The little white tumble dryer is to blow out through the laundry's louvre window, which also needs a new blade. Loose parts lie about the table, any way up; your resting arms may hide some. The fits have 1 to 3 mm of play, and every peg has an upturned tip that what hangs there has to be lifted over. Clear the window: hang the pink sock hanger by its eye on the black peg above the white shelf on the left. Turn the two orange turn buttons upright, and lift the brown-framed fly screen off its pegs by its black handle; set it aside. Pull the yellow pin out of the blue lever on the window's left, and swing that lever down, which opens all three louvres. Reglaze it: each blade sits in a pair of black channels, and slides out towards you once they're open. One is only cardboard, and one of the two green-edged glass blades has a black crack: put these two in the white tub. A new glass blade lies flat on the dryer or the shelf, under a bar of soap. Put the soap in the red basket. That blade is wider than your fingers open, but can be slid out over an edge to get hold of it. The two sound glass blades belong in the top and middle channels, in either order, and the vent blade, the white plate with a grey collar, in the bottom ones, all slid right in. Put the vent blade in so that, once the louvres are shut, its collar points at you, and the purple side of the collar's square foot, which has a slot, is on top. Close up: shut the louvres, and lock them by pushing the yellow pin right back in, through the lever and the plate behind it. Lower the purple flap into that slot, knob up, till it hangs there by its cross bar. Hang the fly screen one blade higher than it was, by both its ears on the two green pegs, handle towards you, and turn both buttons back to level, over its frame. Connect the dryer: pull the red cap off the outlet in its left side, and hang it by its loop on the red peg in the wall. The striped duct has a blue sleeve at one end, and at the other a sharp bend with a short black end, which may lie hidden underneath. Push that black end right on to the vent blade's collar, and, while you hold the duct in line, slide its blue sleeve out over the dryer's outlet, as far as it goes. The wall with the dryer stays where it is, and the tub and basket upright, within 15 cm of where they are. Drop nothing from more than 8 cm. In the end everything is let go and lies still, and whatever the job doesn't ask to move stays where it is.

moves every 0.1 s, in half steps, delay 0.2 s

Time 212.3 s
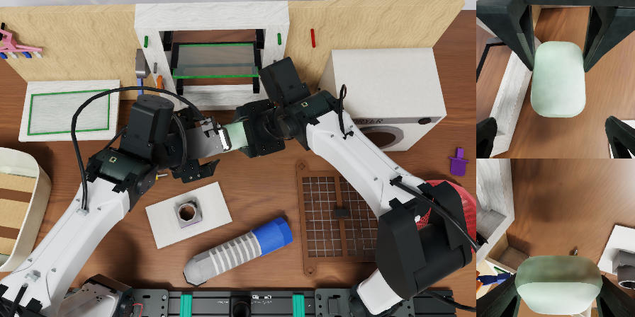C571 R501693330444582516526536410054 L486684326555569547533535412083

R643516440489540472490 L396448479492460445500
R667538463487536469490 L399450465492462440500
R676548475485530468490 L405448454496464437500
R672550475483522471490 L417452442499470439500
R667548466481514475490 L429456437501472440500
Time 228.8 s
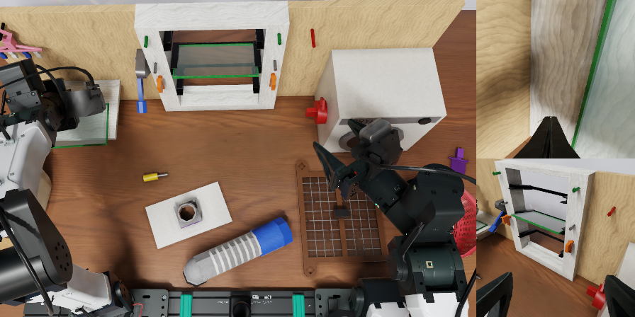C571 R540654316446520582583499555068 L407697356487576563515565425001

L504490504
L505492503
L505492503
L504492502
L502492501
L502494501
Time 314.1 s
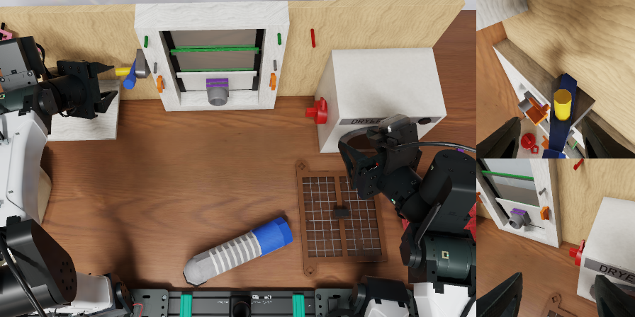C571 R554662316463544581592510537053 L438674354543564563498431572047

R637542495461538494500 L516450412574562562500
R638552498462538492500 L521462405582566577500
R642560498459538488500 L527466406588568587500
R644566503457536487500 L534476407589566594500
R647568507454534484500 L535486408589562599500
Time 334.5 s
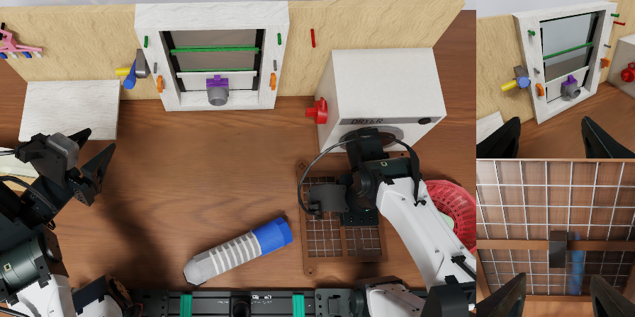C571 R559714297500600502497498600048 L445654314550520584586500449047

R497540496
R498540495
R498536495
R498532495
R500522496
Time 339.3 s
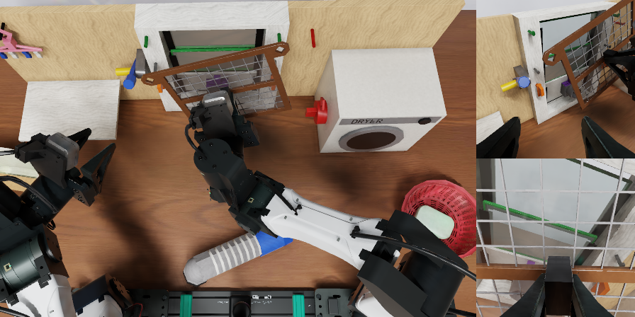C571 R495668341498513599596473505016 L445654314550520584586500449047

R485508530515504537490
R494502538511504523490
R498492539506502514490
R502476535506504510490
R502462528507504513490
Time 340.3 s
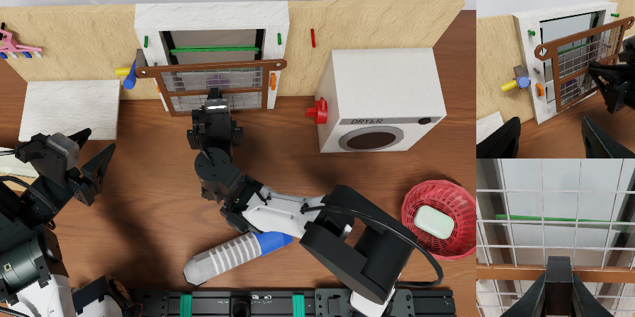C571 R490674345496503600600497504016 L445654314550520584586500449047

R503484508
R503494504
R504496502
hold
hold
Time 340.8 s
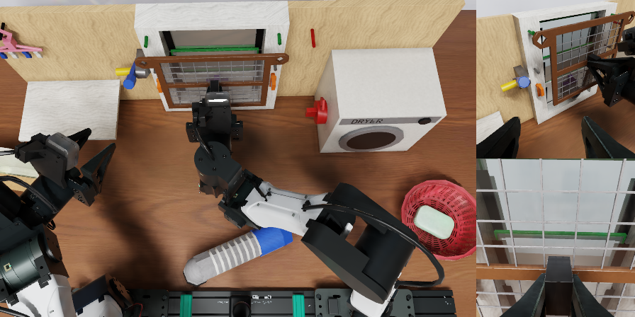C571 R490671347497501600600500503016 L445654314550520584586500449047

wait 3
R500498504
R501496512
R501498521
R498502526502500501490
R494508524
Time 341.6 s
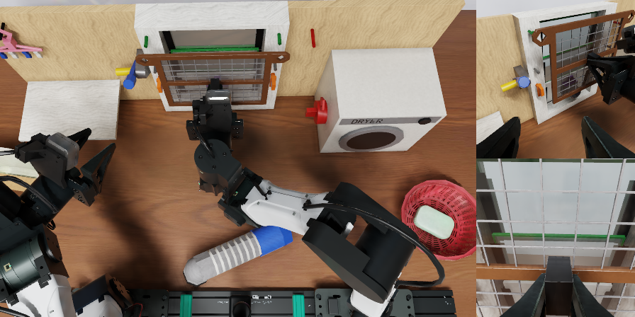C571 R491670348498500600600500502016 L445654314550520584586500449047

R492516521
R494514512
R492508507
R492508503
R493510501
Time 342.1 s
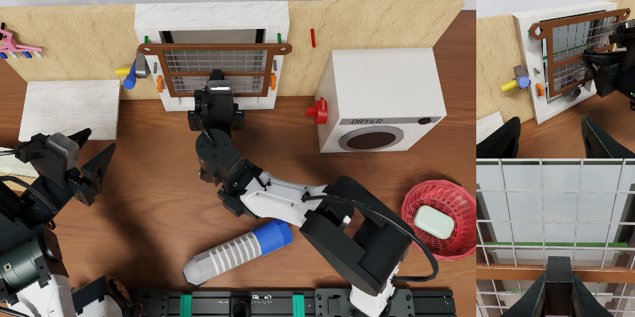C571 R491670352499500600600501501016 L445654314550520584586500449047

R495512502
R495512502
R496510500
R497506501
hold
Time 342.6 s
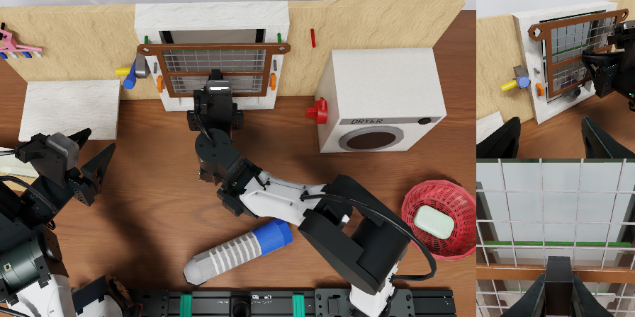C571 R490671352498500600600501502016 L445654314550520584586500449047

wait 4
R501500507
R500500513
R499498524
R496496529
R494498529
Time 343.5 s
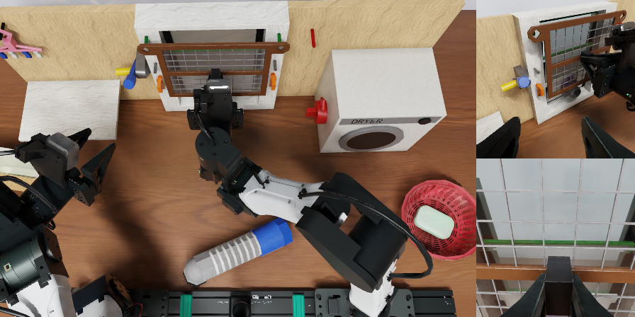C571 R490671354498500600600501502016 L445654314550520585586500449047

R496498525
R497498514
R496498507
R496500503
hold
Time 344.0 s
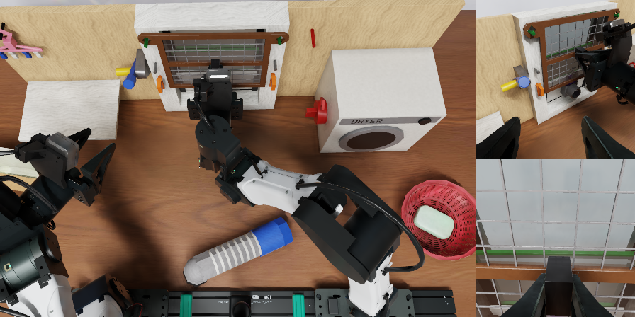C571 R490671358498500600600501502016 L445654314550520585586500449047

hold
hold
hold
hold
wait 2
R501506503
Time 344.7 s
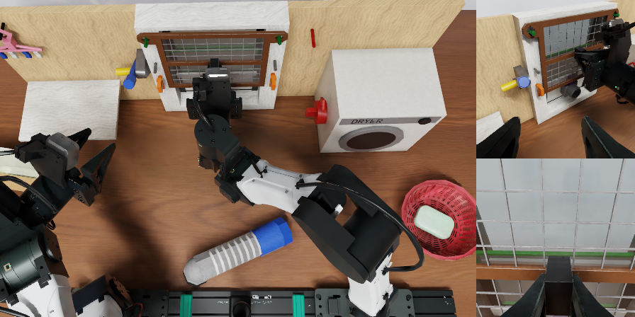C571 R490671359498500600600501502016 L445654314550520585586500449047

R502510505
R502512505498500499490
R502510505
hold
hold
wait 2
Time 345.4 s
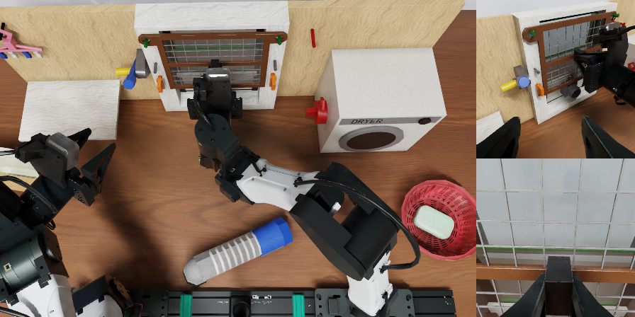C571 R490673359498501600600500502016 L445654314550520585586500449047

R502502501500502500530
R502502501500502500530
R503502499501502498521
R502508496
R502512496
R502510496
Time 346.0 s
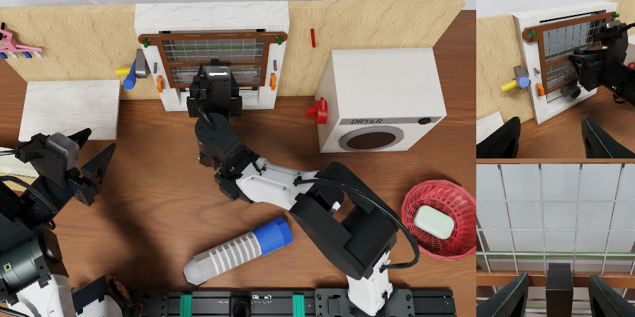C571 R490672360498500600600501502045 L445654314550520585586500449047

R502508496
R502506496
R502506496
R502506496
R502506496
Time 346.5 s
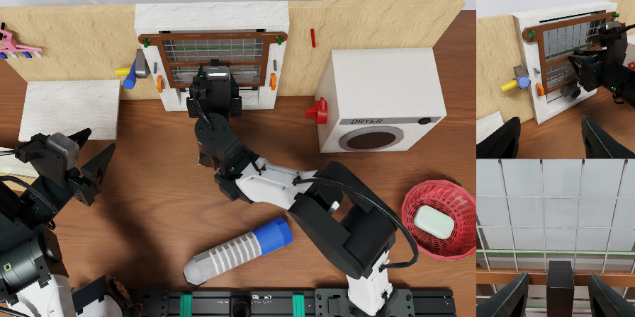C571 R490672360498500600600501502045 L445654314550520585586500449047

R502506496
R501504498
hold
hold
hold
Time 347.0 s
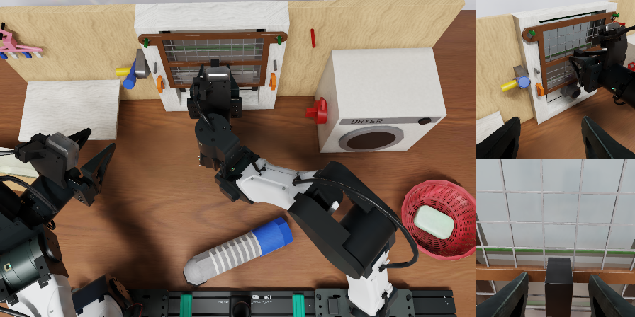C571 R490673360498500600600500502045 L445654314550520585586500449047

R503502481 L505510512497502501494
R503502463 L508520524497504501494
R509500437499498502500 L519556550496500504500
R510484418504498506500 L530594569491496504500
R542480430508496511500 L539626578487484503500
R571488449509496513500 L538638580489470504500
R602514467505498507500 L531628572493454501500
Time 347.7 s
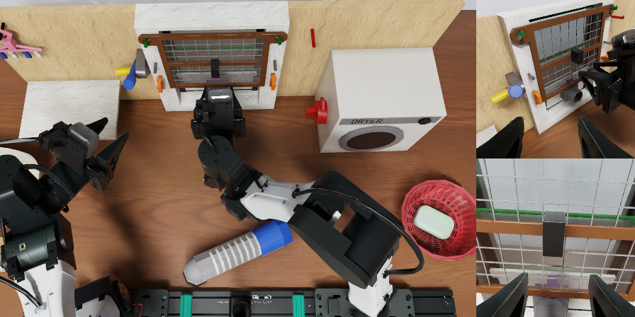C571 R492678350497502600600498503045 L451661322553519582583507445042

R621530478504498504500 L518614565498442499500
R608530490502498501500 L501588555504432493500
R587526497499496497500 L486574545505426487500
R544504524502492501500 L472558533505428480500
R517488551505492503500 L465548525506430479500
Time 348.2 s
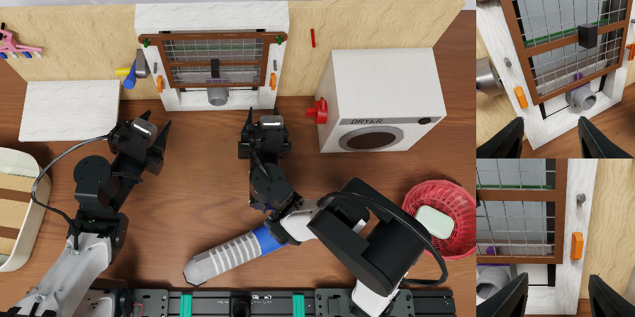C571 R516686343501501600600499499045 L464679336538511592591512461042

R494482555504490504500 L463542524504440479500
R481482551504490504500 L465538525502448483500
R479484532503490504500 L468526542500460487500
R481486520503492504500 L476508560503472490500
R485488512503494504500 L484494557504484493500
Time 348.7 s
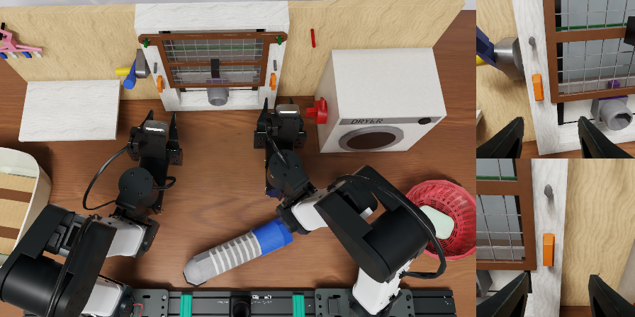C571 R522688350501501600600499499045 L463687342507502600600503493042

R487488512503494504500 L489492544504490497500
R488488510503496504500 L489496526501492498500
R490488511503496504500 L490502515
R491490509 L491504509
R495494506 L489502508
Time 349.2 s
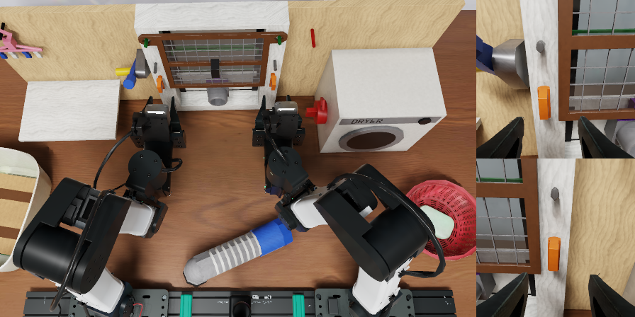C571 R521687351499501600600499501045 L462686350500500600600500500042

R496498503 L491502509
L491502509
L493502505
L494502504
hold
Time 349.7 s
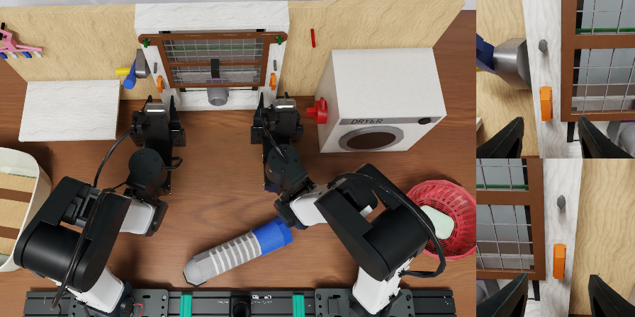C571 R520686352498500600600499502045 L462687350499501600600500501042

hold
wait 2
R502500510 L500500509
R503498517 L501500516
R500498527 L500500527
R496498534 L499500533
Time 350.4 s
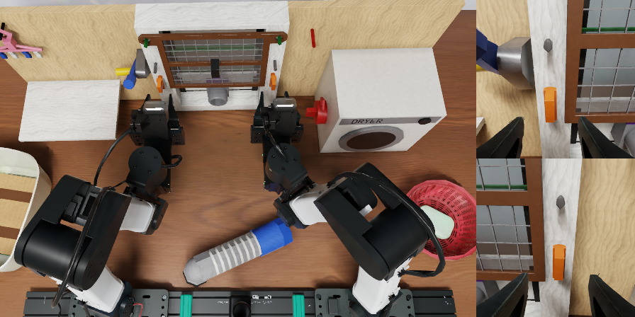C571 R520686353498500600600500502045 L461687352497501600600500503042

R496500529 L501498530
R495500522 L505498521
R495500511 L508498511502506501500
R496498504 L509500505502506501500
L509500500502506501500
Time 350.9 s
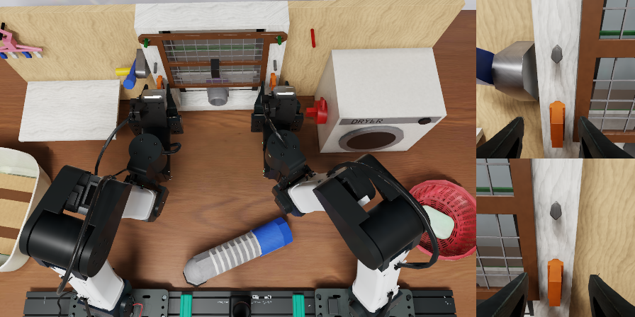C571 R520686359499500600600500501045 L459687357495501600600500505042

L509496500503506499500
L509494500503506499500
L509496500
L507496499
L504498500
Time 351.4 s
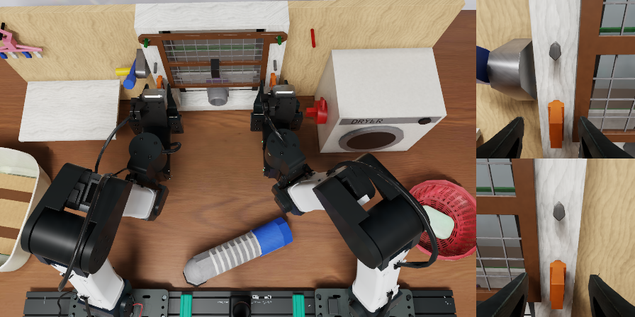C571 R520686359498501600600500502045 L459687358496501600600500504042

hold
hold
R500498500503500499462 L500500500500500500465
R500498500503500499462 L500500500500500500465
R500500500503500499484 L498500499500500500485
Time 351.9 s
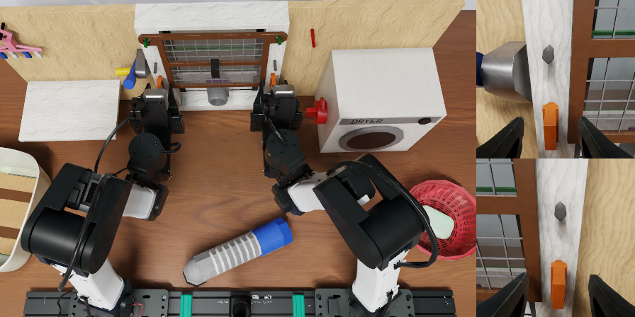C571 R520686359498501600600500502034 L460687358498500600600499502032

hold
hold
hold
hold
R500500500499500511500 L500500500499500488500
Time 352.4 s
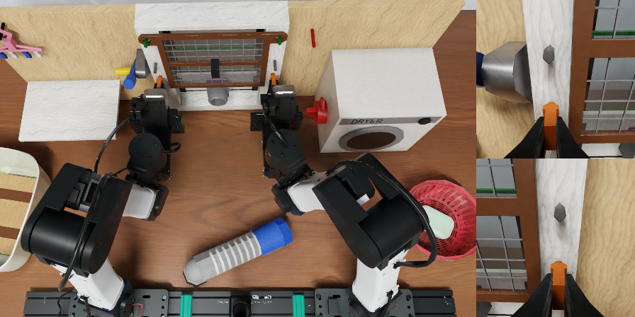C571 R520686359498500600600500502008 L460687358498500600600499502008

R500500500500500522500 L500500500500500478500
R500500500500498554500 L500500500500500446500
R500500500500498580500 L500500500502502420500
R500500500499498605500 L500500500503502396500
R500500500498496615500 L500500500502502385500
R500500500498496624500 L500500500502502377500
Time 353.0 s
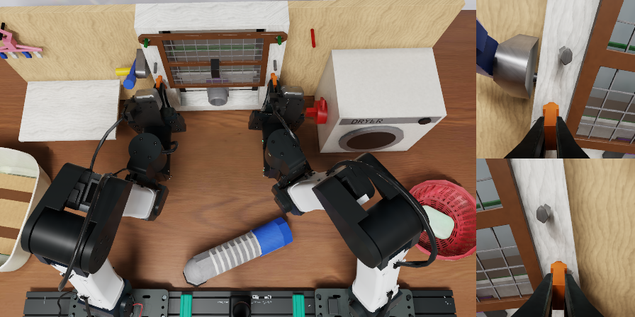C571 R520686359498500600597525502008 L460687358498500600597474502008

R498500499498496627500 L500500500503502374500
R498500499498496627500 L500500500503502374500
R498500499497496626500 L500500500502502376500
R498500499498496614500 L500500500502502389500
R498500499499496600500 L500500500503502401500
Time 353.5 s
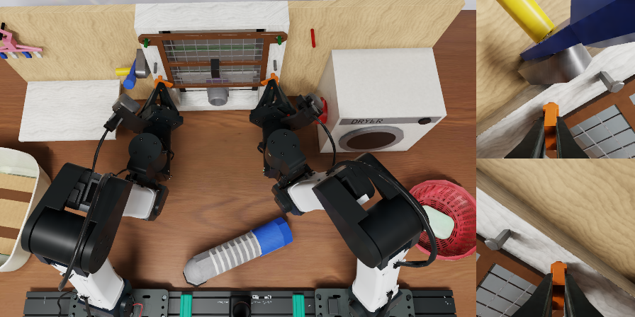C571 R520686359498500600555584501008 L460687358498500600554416501008

R498500499499498573500 L500500500502502425500
R498500499500498554500 L500500500501502445500
R498498499500498531500 L500500500501500467500
R498498499500498518500 L500500500500500482500
R498498499500498509500 L500500500500500491500
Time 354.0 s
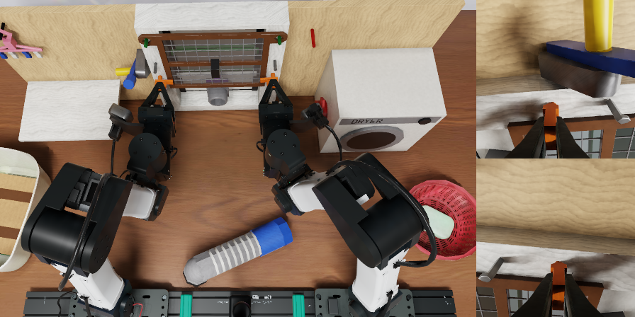C571 R520686359498500600506600500008 L460687358498500600505400500008

hold
R498498499501498503534 L500500500499500497534
R498498499502498501534 L500500500500500500534
R498498499500500500518 L501500498500500500517
hold
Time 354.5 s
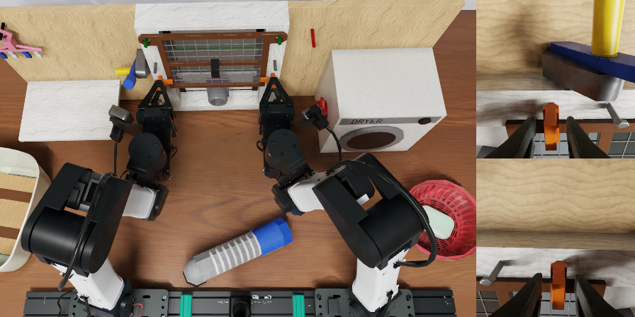C571 R520686359497500600500600500033 L460687358498500600499400500032

hold
hold
R502500483 L501500480500500500516
R502500465 L503500463500500500516
R503500432 L500502428499500502508
R506496404 L503494405
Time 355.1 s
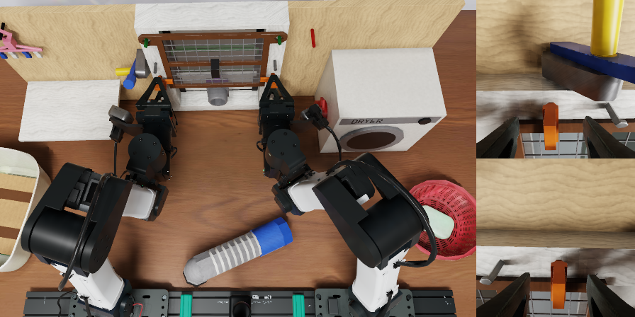C571 R520687359497501600500600499042 L459687357498500600499400500053

R503478410500498487500 L509488420501504525500
R507468425497496474500 L513494444497506550500
R511450447496490451500 L530504472496518588500
R512440459496482433500 L548512484498530615500
R522428466499470410500 L573516490508544630500
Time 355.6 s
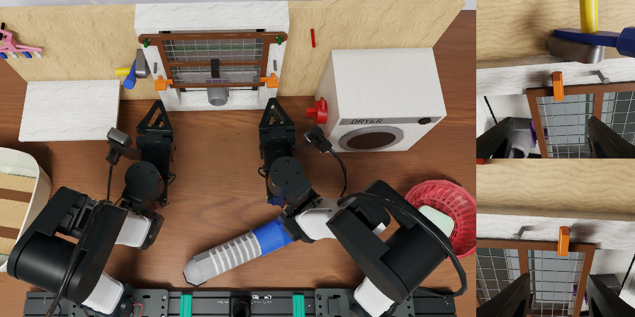C571 R519684344493504600508600497042 L461688344501503600512401503057

R530426468501456395500 L594514492517558634500
R553422475509444386500 L615520491530568632500
R560416479515432382500 L628528491539576627500
R564410483524426391500 L637532486553578621500
R562410480531420399500 L640528481563582615500
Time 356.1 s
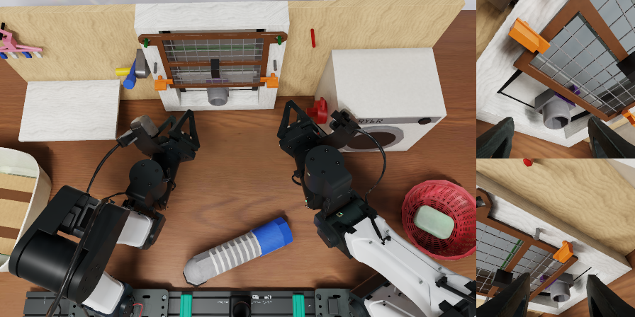C571 R529675338484520597557582492042 L471692343522508597570429490057

R565418474534424414500 L639532478575580610500
R566422471538428425500 L635528477585578602500
R575426466542436439500 L629530476598576594500
R583430464545442447500 L622532477605572589500
R586448458540454456500 L613528481616568581500
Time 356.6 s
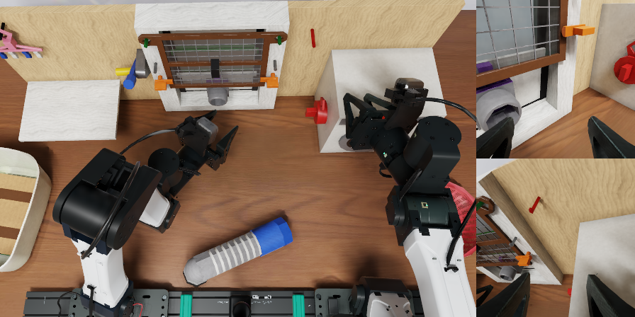C571 R557659337467528590591534523042 L497700343565505576576505435057

R589462458537462463500 L607526484623566576500
R574476459532472472500 L594522492629560568500
R561486464526478480500 L587520497633554561500
R535494471519482485500 L576516500624546552500
R521494481514486489500 L565510504613540542500
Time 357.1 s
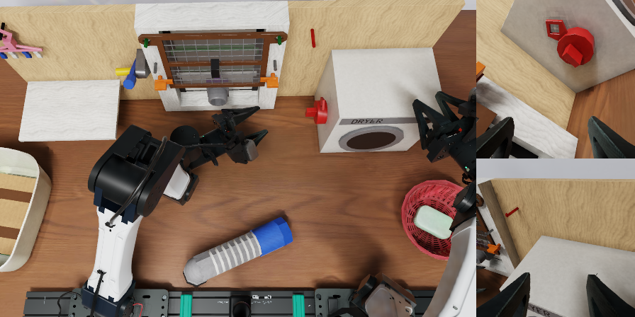C571 R581652331462520590592509537042 L515704345587501549533572439057

R504492488511488492500 L571502502585530527500
R496492494507492495500 L578502501561522517500
R495492497506494496500 L572508496533514510500
R496494498504496497500 L556512495519508507500
R496496498 L531512496509504505500
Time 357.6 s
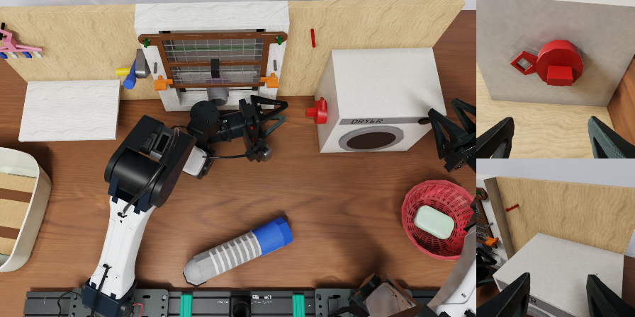C571 R587652328458515589591501542042 L529705350596499527502600494057

R496496498 L519512498
L513512497
L511514496
L511514496
L511514496
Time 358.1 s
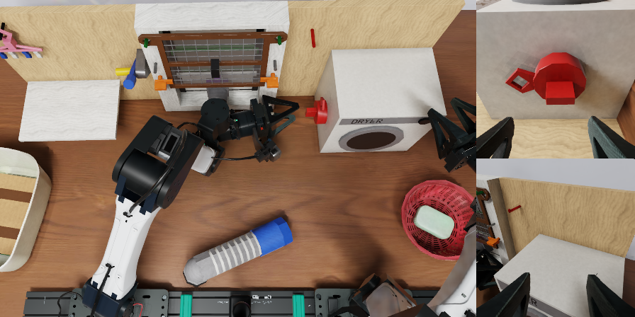C571 R586651327457514589590500544042 L533705350597499524501600500057

L509510496
L505504498
hold
hold
hold
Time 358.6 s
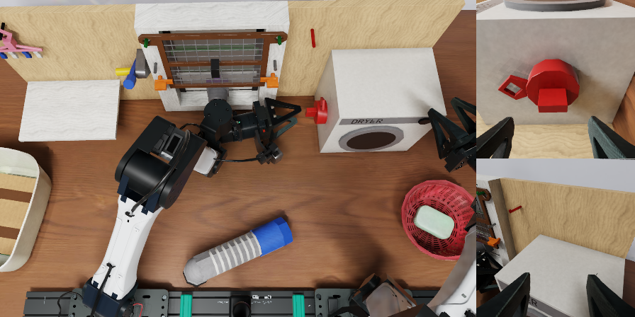C571 R586651327457514589590499544042 L535706349597500523500600499057

hold
hold
L513500502
L522500505
L537498507
L543498508
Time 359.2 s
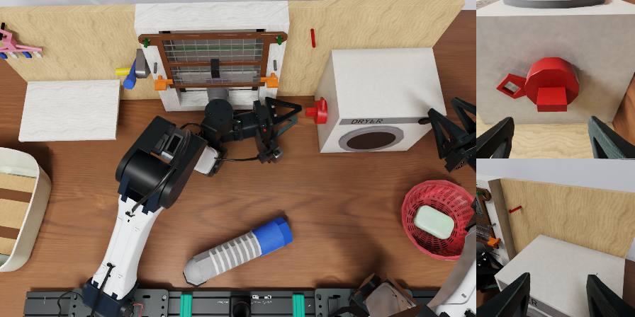C571 R586651327457514589590499544042 L536707350597500523500600499057

L536496509
L528496507
L514498507
L506498505
hold
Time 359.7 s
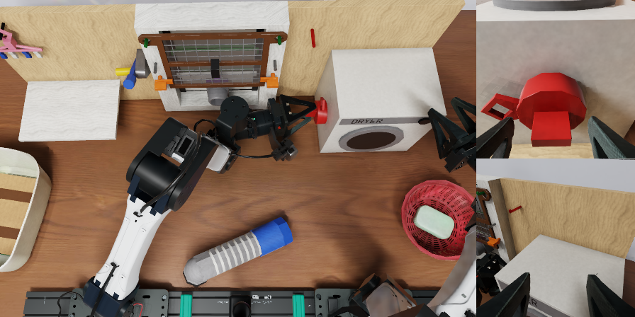C571 R586651327457514589590499544042 L543706351597501523500600499057

hold
L500500500500500500460
L500500500500500500460
L500500500500500500464
L500500500500500500475
